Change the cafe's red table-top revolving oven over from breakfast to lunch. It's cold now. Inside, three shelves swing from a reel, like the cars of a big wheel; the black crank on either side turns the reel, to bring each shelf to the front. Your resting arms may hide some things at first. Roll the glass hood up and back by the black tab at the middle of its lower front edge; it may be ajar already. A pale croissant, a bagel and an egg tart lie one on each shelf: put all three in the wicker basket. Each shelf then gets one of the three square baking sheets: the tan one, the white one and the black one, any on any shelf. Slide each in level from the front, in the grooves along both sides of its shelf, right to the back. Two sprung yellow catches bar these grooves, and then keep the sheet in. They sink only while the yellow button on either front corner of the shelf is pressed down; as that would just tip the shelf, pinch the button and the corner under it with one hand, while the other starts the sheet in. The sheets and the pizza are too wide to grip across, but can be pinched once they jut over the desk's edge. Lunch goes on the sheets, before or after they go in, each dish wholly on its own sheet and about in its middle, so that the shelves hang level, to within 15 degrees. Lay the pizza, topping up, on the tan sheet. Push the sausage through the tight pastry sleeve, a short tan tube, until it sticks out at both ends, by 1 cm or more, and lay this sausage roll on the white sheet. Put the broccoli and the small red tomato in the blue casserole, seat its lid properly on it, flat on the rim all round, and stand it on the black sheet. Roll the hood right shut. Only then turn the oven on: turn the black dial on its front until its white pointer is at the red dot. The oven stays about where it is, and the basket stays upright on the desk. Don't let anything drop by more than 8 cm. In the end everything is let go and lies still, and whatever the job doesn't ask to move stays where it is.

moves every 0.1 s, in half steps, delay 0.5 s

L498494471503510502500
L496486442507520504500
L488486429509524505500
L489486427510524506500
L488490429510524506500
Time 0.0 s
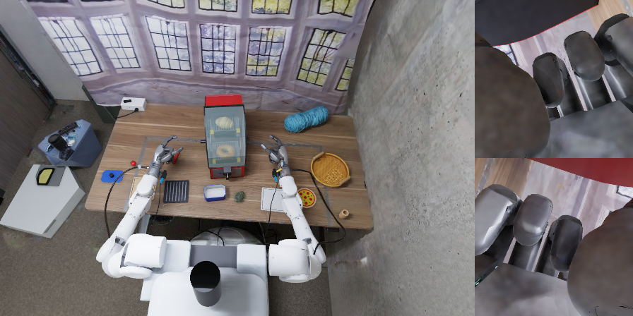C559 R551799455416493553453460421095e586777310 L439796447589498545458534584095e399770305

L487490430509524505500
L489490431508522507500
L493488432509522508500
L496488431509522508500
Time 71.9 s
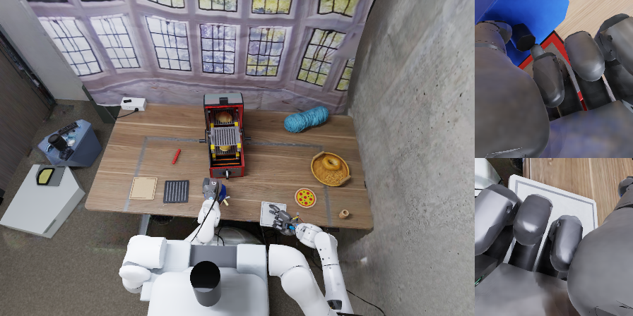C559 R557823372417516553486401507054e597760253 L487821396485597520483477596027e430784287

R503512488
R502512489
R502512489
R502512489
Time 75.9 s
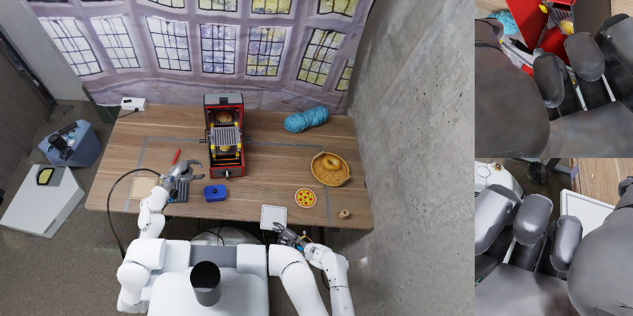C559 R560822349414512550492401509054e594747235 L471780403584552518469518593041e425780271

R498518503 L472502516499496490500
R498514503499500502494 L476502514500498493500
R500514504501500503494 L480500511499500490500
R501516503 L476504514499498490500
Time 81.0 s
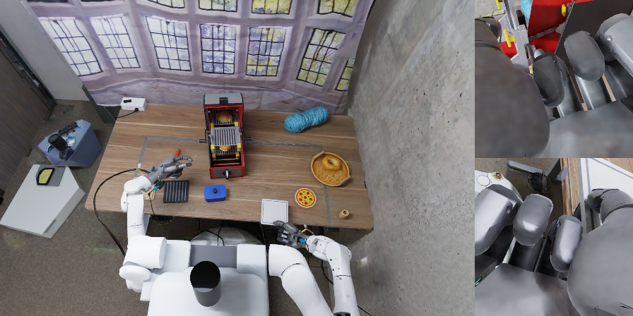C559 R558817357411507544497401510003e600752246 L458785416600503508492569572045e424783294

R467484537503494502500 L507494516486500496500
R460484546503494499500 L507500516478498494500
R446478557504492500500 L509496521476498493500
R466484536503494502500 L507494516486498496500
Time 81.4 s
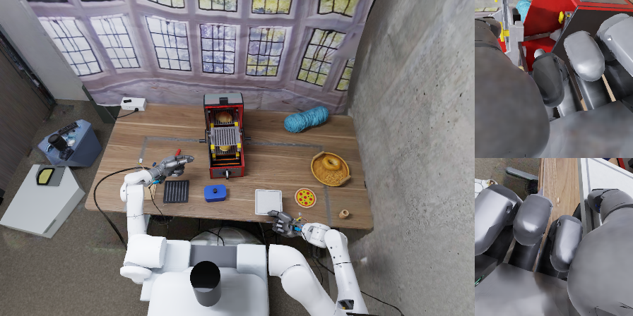C559 R550810367409507540496400508003e606753255 L459785419600498509497581558045e422782303

R465484533 L507496516486498496505
R455482541502496501500 L507500516479496497505e405454521
R443472550502492501500e516504576 L497508521472494500500e387438527
R467480534e514498552 L491512516477494503500e412446521
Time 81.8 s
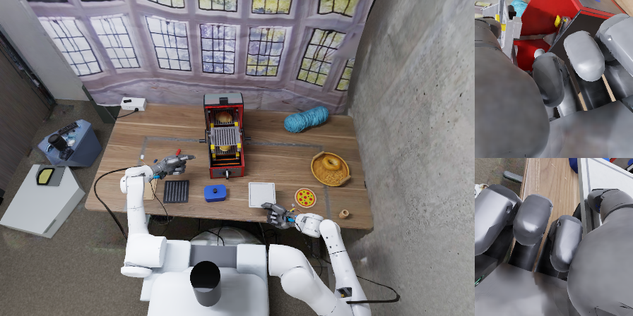C559 R542807375407506537496400506003e608756265 L460785422599496511499589546045e420780310

R464478530 L492512518473492503500e431448532
R452476535500498500500 L493512524470490504500e451452541
R438464540502496501500 L497510526471490502500
R460474525 L496510519485496503500
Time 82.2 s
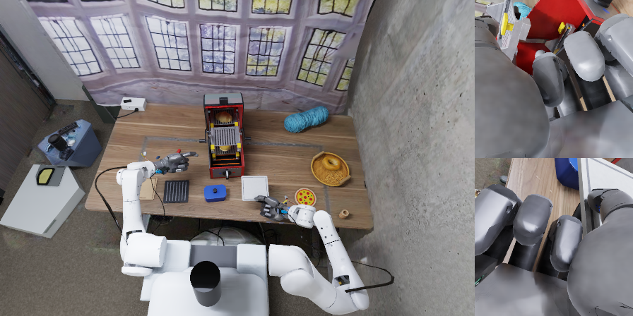C559 R534804382406506534496400506003e610758275 L463783425599492512503592538049e412775316

R459472518500496500500e516480548 L506508517486496501500e490478529
R450466519e520474562 L517504519477492500500e491474536
R439456522498498499500 L516510525473490503500
R458472513 L508508518485494503500
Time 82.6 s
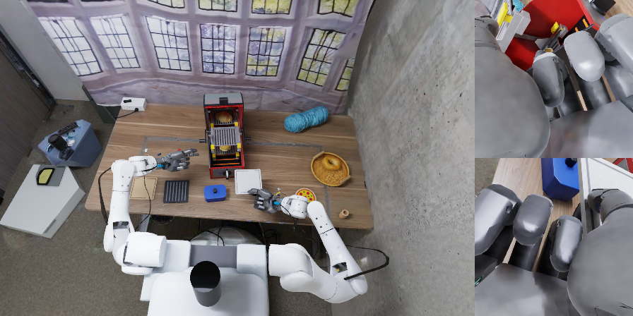C559 R526800389406506533496400506003e612758286 L463783428598495519501598520049e402767322

R458468513498498499500e508480551 L523508513494498503500e483478513
R453464514e508476562 L539508509495498501500e481478510
R448460514498500499500 L545512505495500501500
R456470512 L538512501495500501500
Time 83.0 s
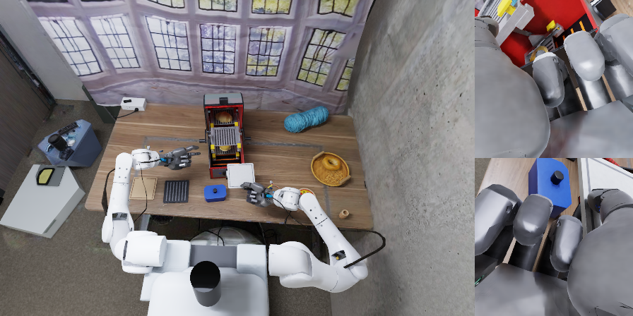C559 R517794393406508532495400508003e613756297 L466783431597497524501600506049e400763328

R469478517e502480545 L535506504e491484508
R484486521e511468541 L530504504e483478506
R494492522 L526508499
R494494518 L524508498
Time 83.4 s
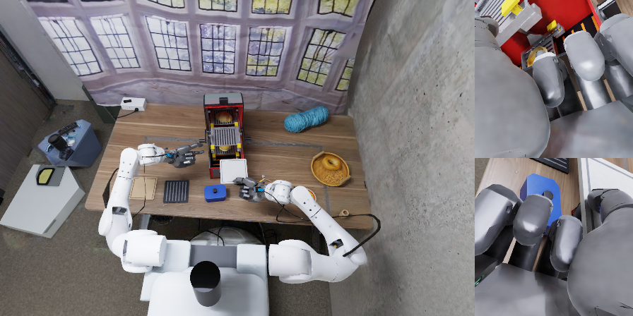C559 R509789395406509532494401510003e613754307 L472785434597500526500600502049e399759332

R495494516e506476526 L519504499e490486506
R495496513e512468528 L516502500e485482505
R498496515499500497500 L513506501
R495496513 L517506498
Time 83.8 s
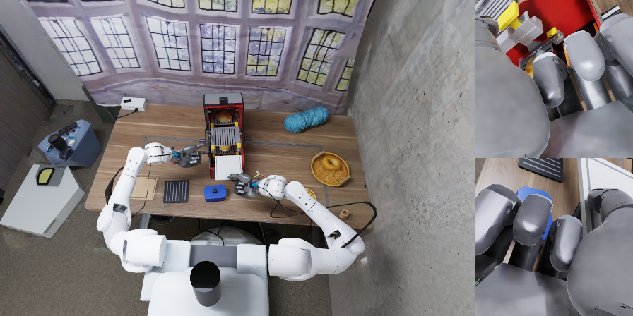C559 R504786398406509532494401510003e613751314 L478785435596500526500600500049e398757333

R495494513 L514504499
R498496508e510474515 L509502501e494492503
R500498504e513472510 Le492490502
R503498502
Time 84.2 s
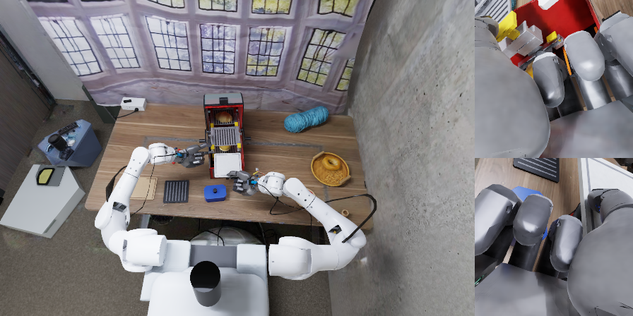C559 R503786401406509532494401511003e614748318 L481786435596500526500600500049e397756334

hold
R499496502
R499496502
hold
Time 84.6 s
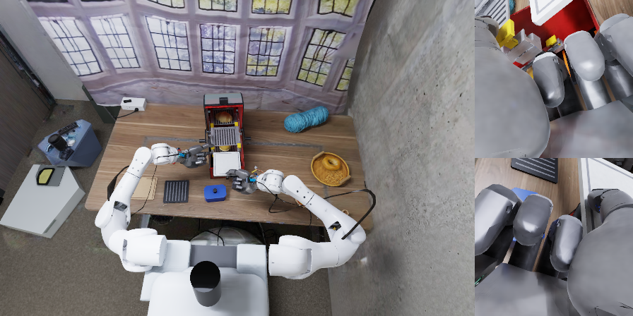C559 R503785402406510532493401511003e614747320 L483786435596500526500600500049e397755335

hold
hold
hold
L500500500500500500460
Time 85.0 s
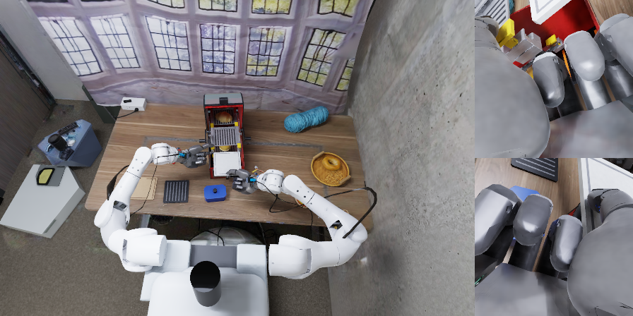C559 R503785402406510532494401511003e614745321 L483786435597500526500600500049e397755335

L500500500500500500460
L498500499500500500477
L498500499500500500480
L498500499500500500480
L498500499500500500480
hold
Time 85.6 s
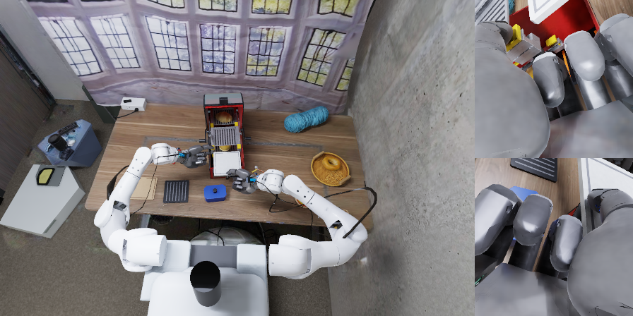C559 R503785402406510532494401511003e614745321 L483786435596500526500600500024e397755335

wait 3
R499502506498498499500
R500502512496498495500
R502502513e501478526
R499498506e504476516
hold
hold
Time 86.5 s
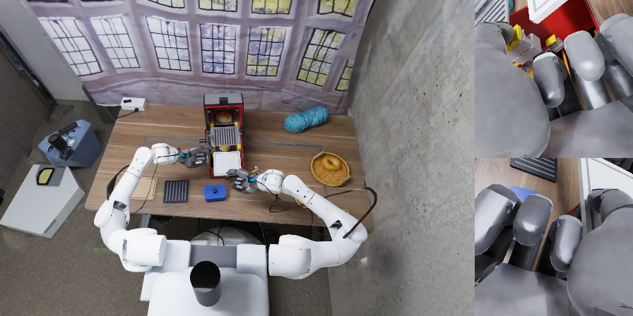C559 R503785402405510531493401511003e614744322 L483786435596500526500600500025e397755335

hold
hold
R499502502
R498504503500498500500
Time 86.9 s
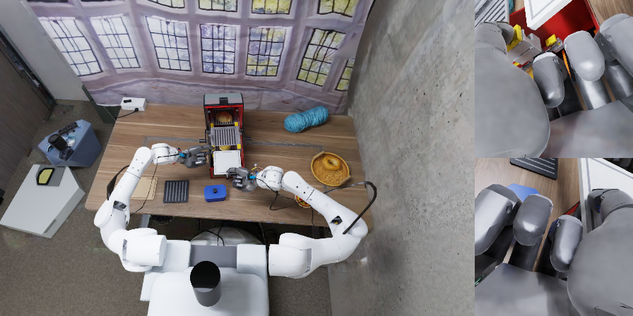C559 R503785404406512531492401513003e614742324 L483786435596500526500600500025e397755335

R500504504
Re504486505
Re505486503
hold
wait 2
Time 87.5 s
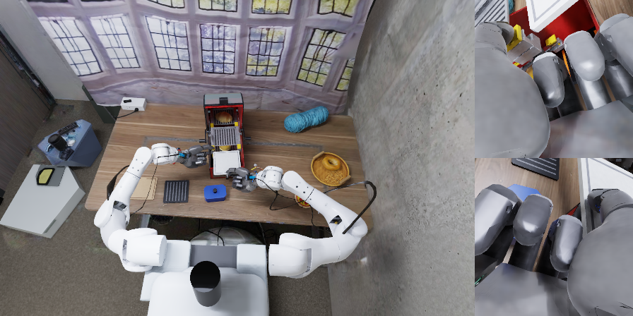C559 R503786404405512530491401513003e614742325 L483786435596500526500600500025e397755335

hold
hold
R498500503
R497500510501500503500
